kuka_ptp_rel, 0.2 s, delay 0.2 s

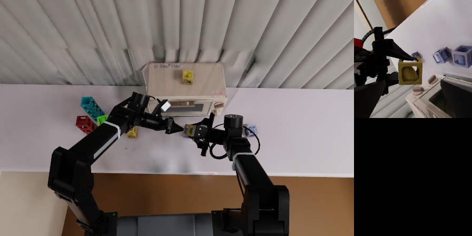R joints -2 88 44 -7 -53 -68, 343 -115 188, 39 78 -49, -91 25 -33, 44. L joints -25 109 77 -29 54 -10, 345 -49 215, -6 -86 -50, 41 44 -80, 84. Camera 56 -47 960, 41 -1 -91, -1 -100 0

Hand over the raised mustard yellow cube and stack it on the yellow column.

R: PTP_REL {A1 0.10, A2 0.03, A3 -0.05, A4 0.25, A5 0.20, A6 -0.07}
R: GRIP(24.7)
L: PTP_REL {A1 -0.02, A2 -0.06, A3 -0.24, A4 0.51, A5 0.01, A6 -0.39}
L: GRIP(83.8)
